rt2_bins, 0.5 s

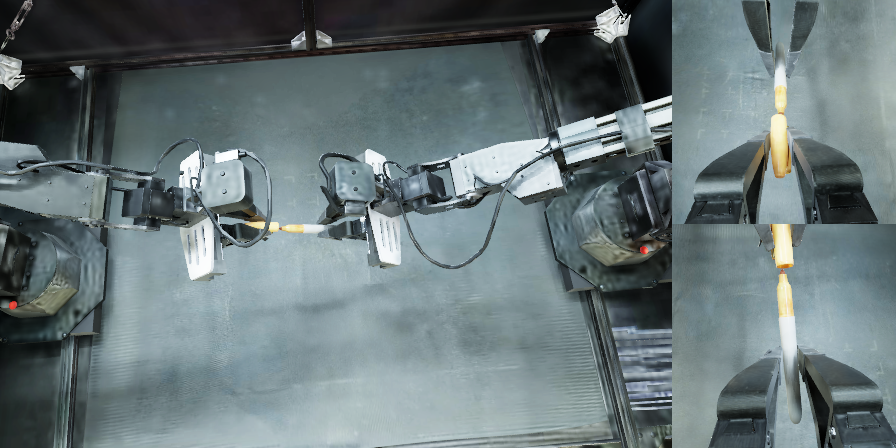R -1 5 176, 0 79 -61, 100 0 1, 10. L -3 89 214, 6 -69 -72, -100 -7 -1, 12. Camera -235 3 863, 33 -2 -94, -9 -100 -1

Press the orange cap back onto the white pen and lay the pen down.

0 129 128 128 128 128 128 255 127 120 125 128 128 128 255
